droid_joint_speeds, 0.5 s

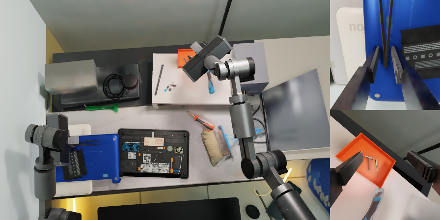R joints 155 -108 -76 -40 -18 68 -34, 680 -138 144, 58 9 -81, 55 -78 30, 64. L joints -105 -97 104 -112 -2 123 72, 389 324 60, 7 -11 -99, -100 -3 -6, 17. Camera 159 8 1310, 26 -1 -97, -7 -100 0

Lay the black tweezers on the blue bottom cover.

[0.00, 0.00, 0.00, 0.00, 0.00, 0.00, 0.00, 0.31, -0.25, -0.04, -0.01, -0.13, -0.03, 0.38, -0.04, 0.74]
